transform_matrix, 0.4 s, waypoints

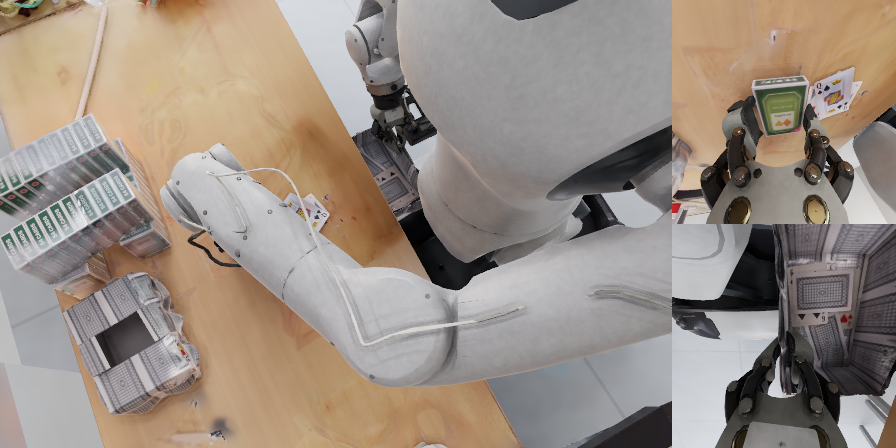R -22 -198 -77, 0 50 -86, 100 0 0, 7. L 329 -117 37, -11 -3 -99, -97 -20 11, 59. Camera 336 195 852, -16 -31 -94, -88 47 0
right matrix: 0.002 1.000 -0.001 -0.022 0.865 -0.001 0.502 -0.198 0.502 -0.002 -0.865 -0.077; gripper: 0.007
left matrix: 0.203 -0.973 -0.109 0.329 -0.979 -0.200 -0.031 -0.117 0.009 0.113 -0.994 0.037; gripper: 0.059

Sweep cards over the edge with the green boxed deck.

right matrix: -0.003 1.000 -0.005 -0.022 0.865 0.005 0.501 -0.199 0.502 -0.003 -0.865 -0.078; gripper: 0.000
left matrix: 0.170 -0.980 -0.105 0.343 -0.986 -0.169 -0.016 -0.116 -0.002 0.106 -0.994 0.038; gripper: 0.049
